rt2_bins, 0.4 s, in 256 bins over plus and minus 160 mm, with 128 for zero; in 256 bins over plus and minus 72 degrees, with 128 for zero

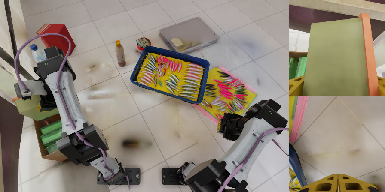R 185 -285 198, 22 16 -96, -94 29 -17, 0. L 251 434 312, -27 78 -56, 87 45 21, 56. Camera -4 33 854, 46 0 -89, 1 -100 0

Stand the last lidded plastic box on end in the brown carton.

0 128 128 128 128 128 128 255 128 128 127 129 128 128 159
